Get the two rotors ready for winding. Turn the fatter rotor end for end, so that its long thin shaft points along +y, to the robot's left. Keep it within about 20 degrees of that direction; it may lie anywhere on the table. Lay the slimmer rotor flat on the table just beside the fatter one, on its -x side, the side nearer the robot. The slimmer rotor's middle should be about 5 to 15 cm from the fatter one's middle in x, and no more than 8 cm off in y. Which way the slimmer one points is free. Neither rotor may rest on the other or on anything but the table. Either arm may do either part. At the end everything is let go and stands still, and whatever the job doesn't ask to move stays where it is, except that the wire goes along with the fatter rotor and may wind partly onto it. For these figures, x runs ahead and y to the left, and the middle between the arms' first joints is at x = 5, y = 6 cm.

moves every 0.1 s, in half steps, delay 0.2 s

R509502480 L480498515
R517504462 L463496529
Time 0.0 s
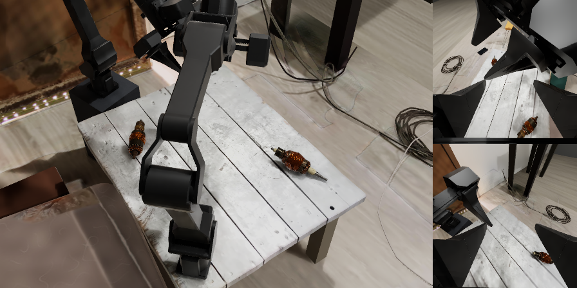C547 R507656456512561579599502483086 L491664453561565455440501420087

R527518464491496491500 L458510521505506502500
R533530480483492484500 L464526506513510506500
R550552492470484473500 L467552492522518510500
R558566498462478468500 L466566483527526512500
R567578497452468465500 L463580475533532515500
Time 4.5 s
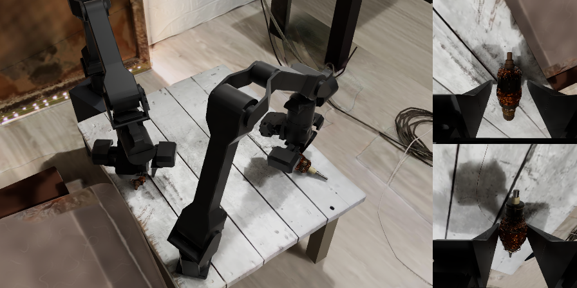C547 R548723433497600496550505586040 L456727430504600499400504505042

L500500500500500500465
L498502499502500501466
L500502500502500501466
hold
hold
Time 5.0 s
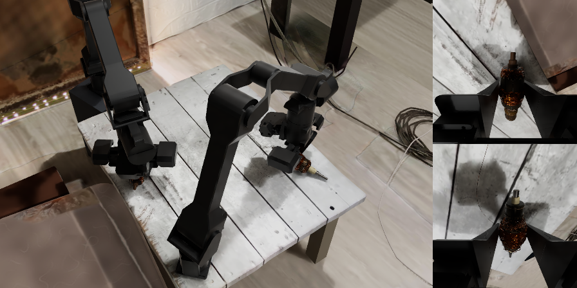C547 R548723433497600496550505586040 L457727430504600499400504505036

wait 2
R500488500
R500476500
R499468502500518500490
R498464505501536498490
R493472506501564498490
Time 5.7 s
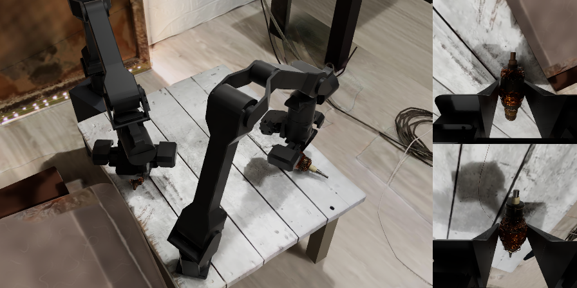C547 R548720433496600496556505583040 L457727430504600499400504505036

R490480507501582498490
R490490508500600500490 L500484500
R488494508500608500490 L500470500
R487496509501614498490 L504460500498496499490
R485498509501614498490 L511454500498494499490
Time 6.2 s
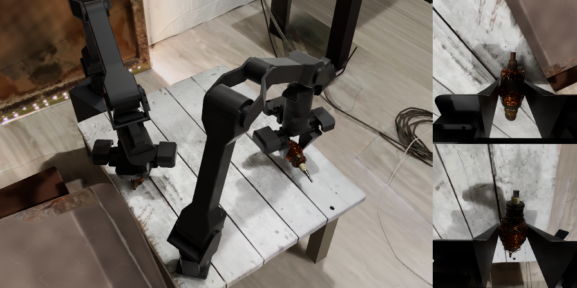C547 R545716433496600498596505527040 L456725430503600500400503505036

R487498509501614498490 L517464501498490499490
R488498508500612500490 L522476501498486499490
R487496509502612501490 L525488503500484500490
R487496509503612499490 L528492502498482499490
R486498507501614498490 L529496504498482499490
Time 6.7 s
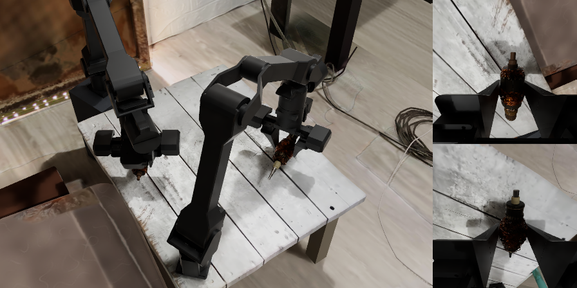C547 R540716435498600501576502435040 L460718431503600500400503496036

R485498509500612500490 L529496504498482499490
R485498509500612500490 L530496502498482499490
R487496509500612500490 L530496502500480500490
R488496508500614500490 L528496502500482500490
R485496509501614498490 L529496504499482497490
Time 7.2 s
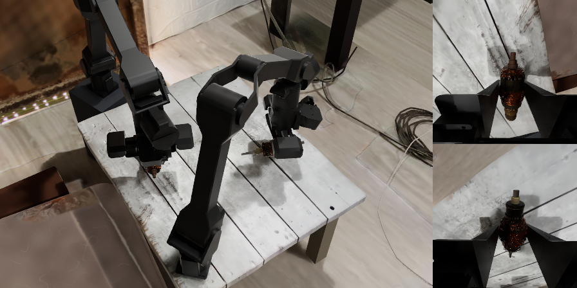C547 R535716438501600501488501401040 L467718432503600500402503480036

R488502508501604498490 L530496502499482497490
R488508508500594500490 L531496503498480499490
R493516506501570498490 L531496503500482500490
R494524504500552500490 L529496504500482500490
R497526503502526501490 L525496503499484497490
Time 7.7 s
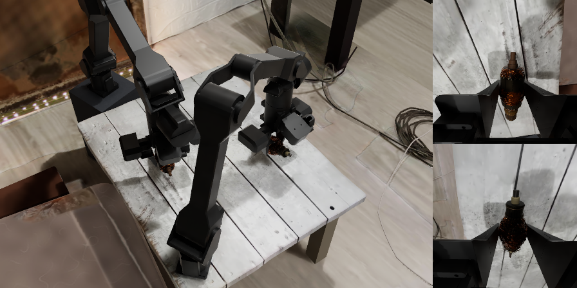C547 R532719441503600499415502447040 L474719433503600501407503464036

R501524503503510499490 L525496503499484497490
R501516503 L521496503498488499490
R500510500 L515496500498490499490
R498504499500500500526 L508496501
R500500500500500500526 L505494498
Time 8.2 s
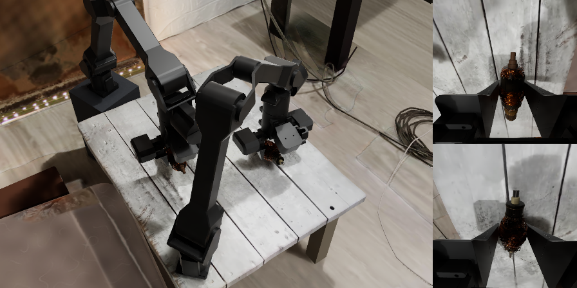C547 R532723442504600499411503454040 L478719434503600501411503455036

R500500500499500502525 L503496499
R500500500500500500506 L501496498
L501496498
L501496498
hold
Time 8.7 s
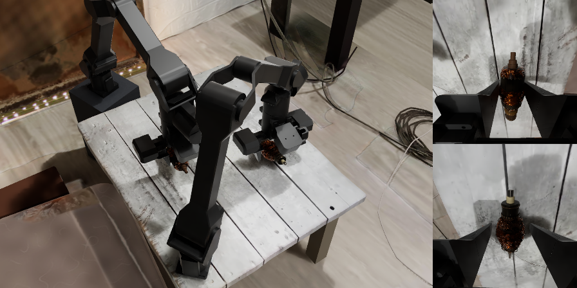C547 R532724442504600499411503454066 L478719434503600501411503454036

hold
hold
hold
hold
hold
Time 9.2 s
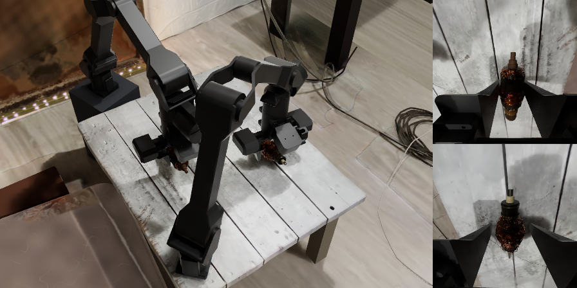C547 R532723442504600499411503454066 L478718434503600501411503454036

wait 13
R502470495500500500506
R504440491500500500506
R517420468500500500514
R526416448500500500510
R538432425500500500511 L522500505
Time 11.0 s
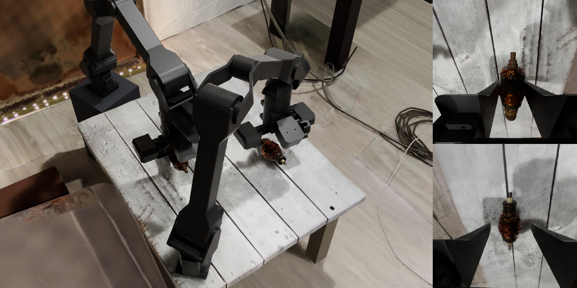C547 R533714440504600499411503454075 L478718434503600501411503454035

R541448413 L544500509
R546468402 L576500517
R548478399 L596502521
R542490411 L607506522
R535496426 L608512522
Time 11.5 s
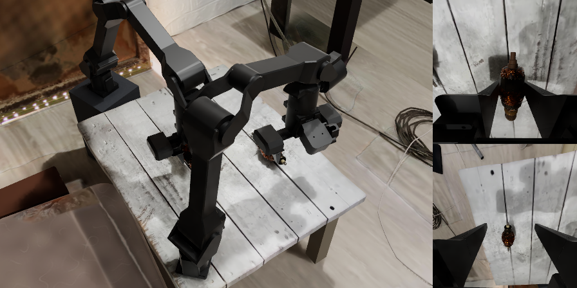C547 R544701418504600500411503454084 L491718437503600500412503453035

R518500460 L585524516
R506500487 L562532513
R497502503 L531534505
L510532502
L500522500
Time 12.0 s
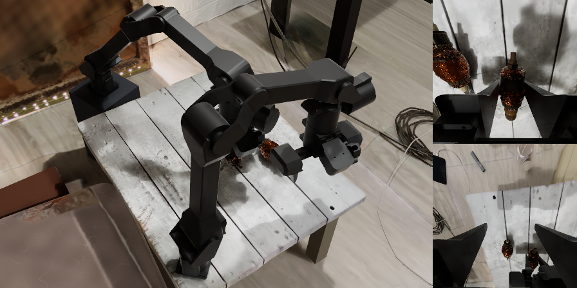C547 R549701408503600500411503454084 L510725441503600501412503453035

L500514500
L500506500
L500504500
hold
hold
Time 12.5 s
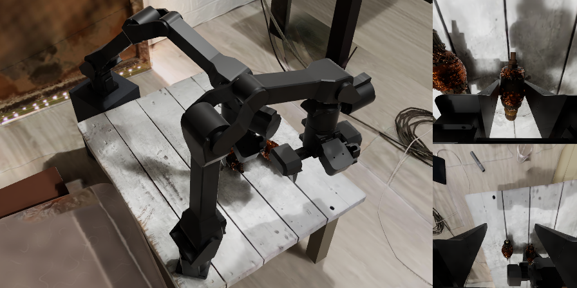C547 R549701409503600500411503454084 L510727441503600501412503453035

L500502500502500501527
L500502500502500501527
L499502502500500500526
L497504501500500500506
hold
hold
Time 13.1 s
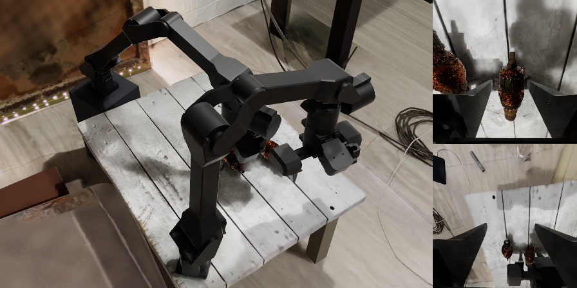C547 R549701408503600500411503454084 L510727441503600501412503453062

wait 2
L497468503500500500514
L494438504500502500514
L483408514500500500517
L466400526500500500509
L456420535500500500505
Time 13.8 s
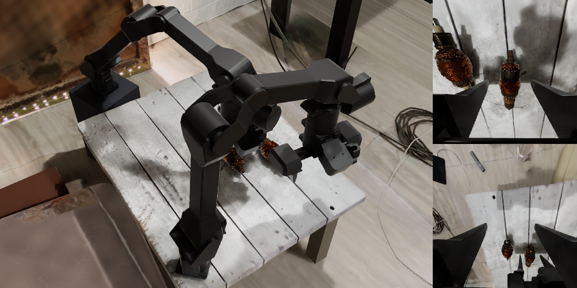C547 R549701409503600500411503454084 L508714443503600501411503454084

L452444540
L469476525
L490492508
hold
hold
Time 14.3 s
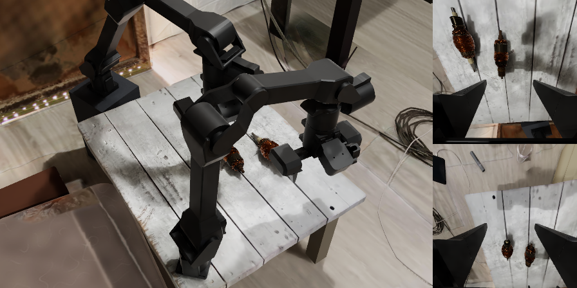C547 R549701409503600500411503454084 L500704449503600501411503454085

hold
hold
hold
hold
hold
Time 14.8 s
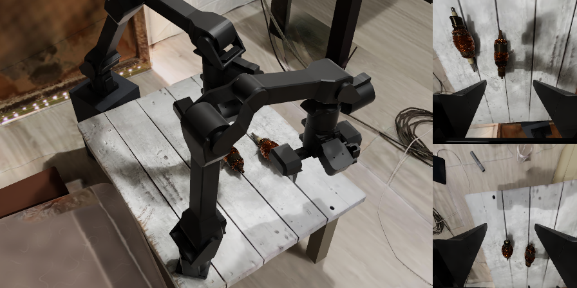C547 R549701409503600500411503454084 L500704449503600501411503454085

hold
hold
hold
hold
hold
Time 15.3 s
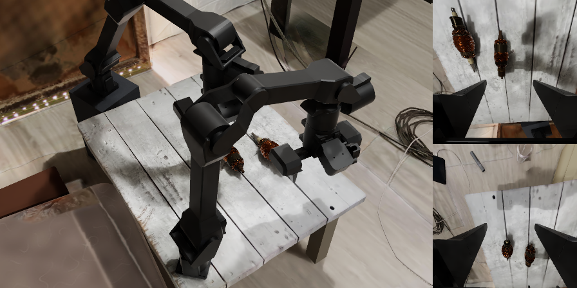C547 R549701409503600500411503454084 L500704448503600501411503454085

hold
hold
hold
hold
hold
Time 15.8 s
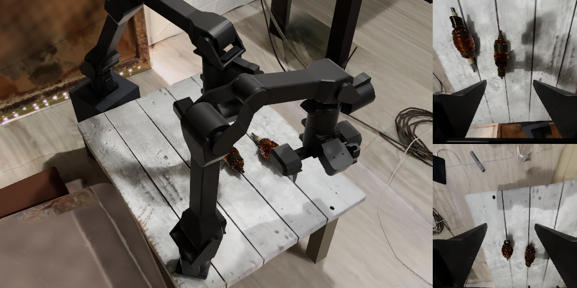C547 R549701409503600500411503454084 L500704448503600501411503454085

done
